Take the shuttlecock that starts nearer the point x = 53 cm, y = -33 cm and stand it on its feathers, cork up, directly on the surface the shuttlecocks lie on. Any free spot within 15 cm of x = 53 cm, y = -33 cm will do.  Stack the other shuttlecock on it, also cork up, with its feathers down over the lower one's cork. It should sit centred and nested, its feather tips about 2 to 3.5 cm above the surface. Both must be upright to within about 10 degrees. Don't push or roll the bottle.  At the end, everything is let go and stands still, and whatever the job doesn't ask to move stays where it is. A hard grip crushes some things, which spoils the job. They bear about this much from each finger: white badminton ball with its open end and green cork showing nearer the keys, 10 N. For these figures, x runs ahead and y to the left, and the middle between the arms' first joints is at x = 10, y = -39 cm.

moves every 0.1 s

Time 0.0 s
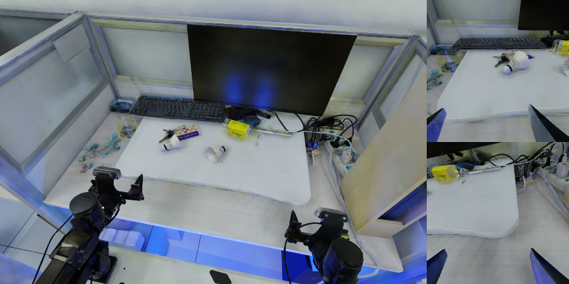C548 R565664318501533594598517493088 L428656346521518596598492480088

L506497503496502502462
L513495506493505504462
L523488512492506506475
L529486517492507507494
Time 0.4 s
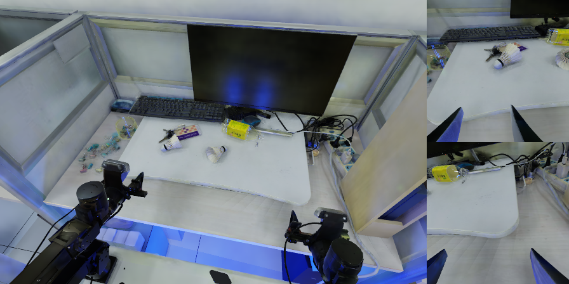C548 R565664318501533594598517493088 L434655348526531591597494474051

L529486518492506506500
L530488518492505506500
L532491518492506506500
L533493518491506506500
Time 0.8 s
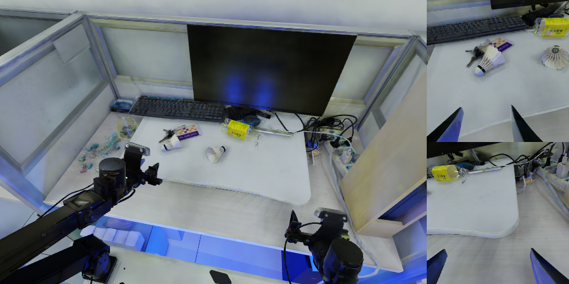C548 R565664318501533594598517493088 L446651355531545584594499466050

L520496511494503504500
L520498511493503504500
L526500514491504505500
L534499517490507506500
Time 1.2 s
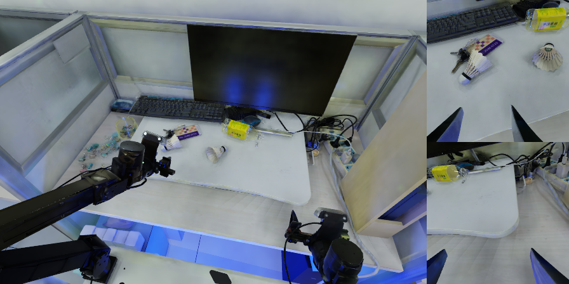C548 R565664318501533594598517493088 L455650361532555577592501461050

L521499510493505504500
L521501509493505504500
L528502513491506505500
L535502516489507506500
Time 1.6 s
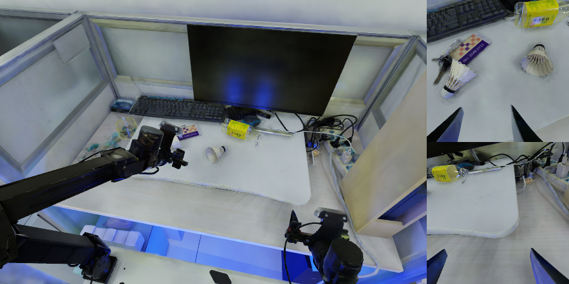C548 R565664318501533594598517493088 L465650367533565569590502456050

L522502509493505504500
L521504508492505505500
L527504511490506506500
L534504514489508506500
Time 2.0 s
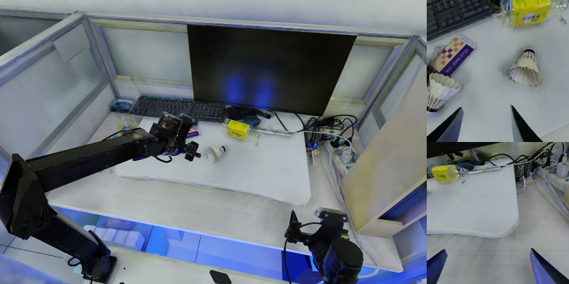C548 R565664318501533594598517493088 L475651373533573559586502450050

L521504507492506505500
L520505507492505505500
L526505511491506506500
L531507512490507506500
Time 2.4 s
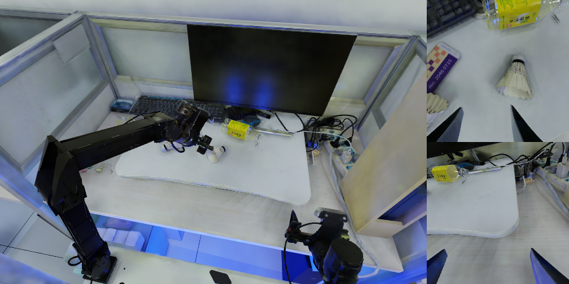C548 R565664318501533594598517493088 L484652379531581550583502444050

L520507506492506505500
L515507504492505505500
L515505504492505505500
L515506503492505504500
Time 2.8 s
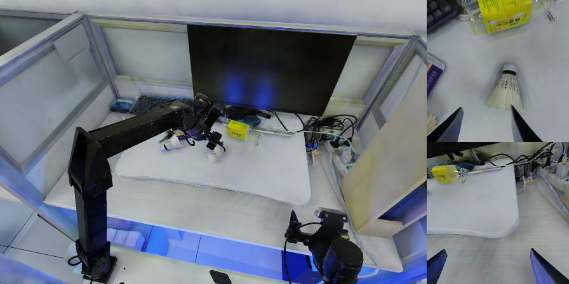C548 R565664318501533594598517493088 L491654382529587540580501440050

L511506501492505504500
L509504501494504503500
L507503500495504503500
L504502498496503502500
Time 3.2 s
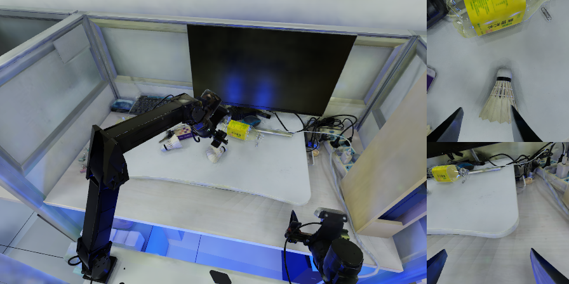C548 R565664318501533594598517493088 L495656384528590534577500437050

L504502498496503502500
L505503499495503502500
L506504499494504503500
L504504498493504504500
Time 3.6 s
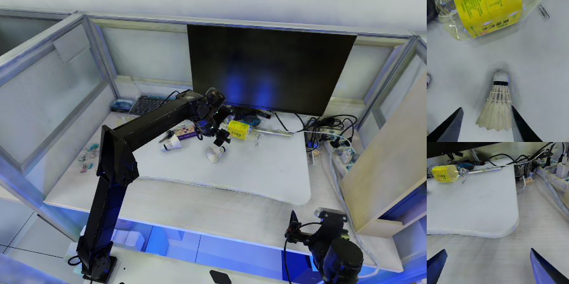C548 R565664318501533594598517493088 L497657385526592529576499434050

L501502497495503503500
L499501496497502501500
L499500497
L499499498
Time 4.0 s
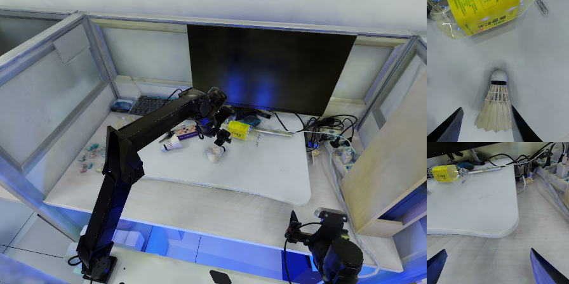C548 R565664318501533594598517493088 L497657385525593526574498433050

L499499498
L500499498
L500499498
L499499499
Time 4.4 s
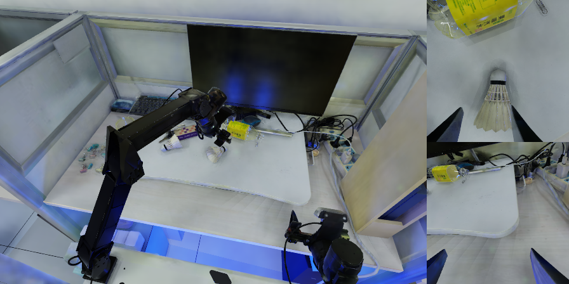C548 R565664318501533594598517493088 L497657385526593525574498433050

hold
hold
hold
L503503500499502501495
L506507502498504502495
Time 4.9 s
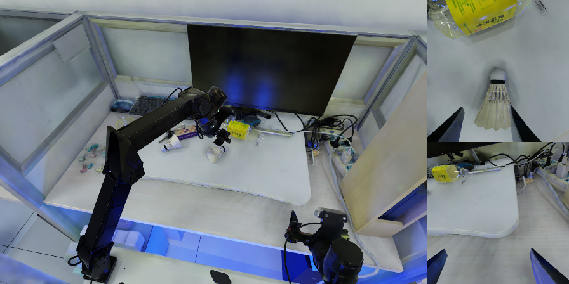C548 R565664318501533594598517493088 L497657385526594524573498432047

L511519504497506503495
L511527503496506504495
L511526502496505504495
L509520502497504502495
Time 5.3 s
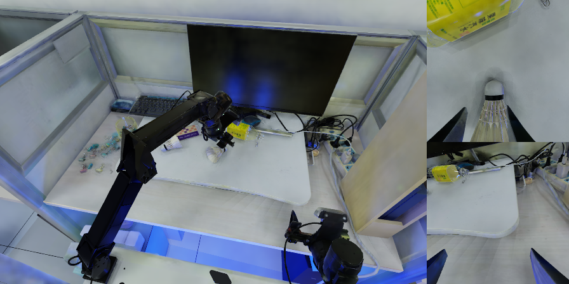C548 R565664318501533594598517493088 L501665387523595519569497428041

L506517502498504502495
L505515502499503501500
L504512502499502501500
L504511502
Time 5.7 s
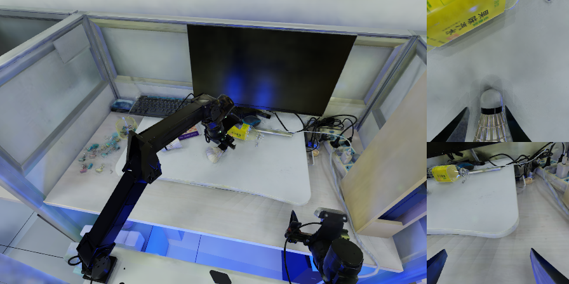C548 R565664318501533594598517493088 L502669388523596517567497426037

L503510501499501501500
L503510501
L504510501
L503509501
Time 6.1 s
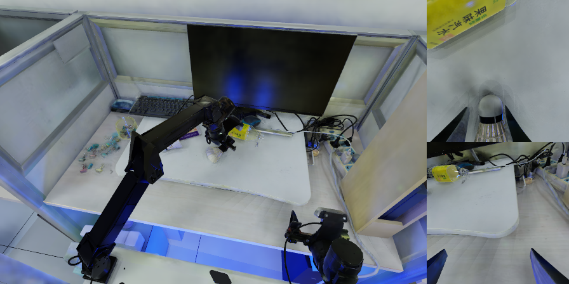C548 R565664318501533594598517493088 L503671388522596516566497425037

L503507501
L503505501
L502504500
L502504500
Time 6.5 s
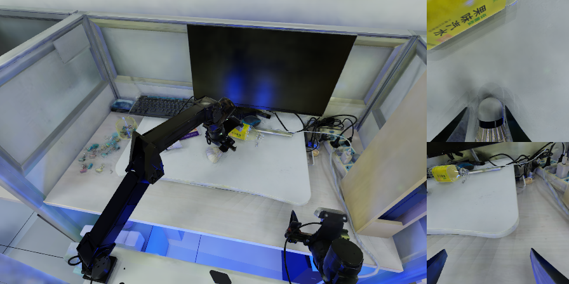C548 R565664318501533594598517493088 L503672388522596516566497425037

L502503500
L502503500
L502503500
L501502500
hold
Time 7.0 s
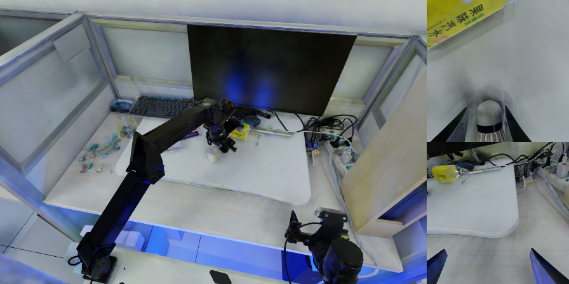C548 R565664318501533594598517493088 L503673388522596516566497425037

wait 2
L500499500500500500495
L500500500500500500495
L500500500500500500495
L500500499500500500495
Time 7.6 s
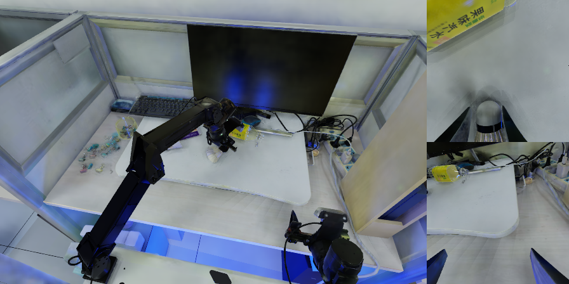C548 R565664318501533594598517493088 L503673388522596516566497425031

L500501499500500500495
L500500500500500500495
L500498501500500500495
L500498501500500500495
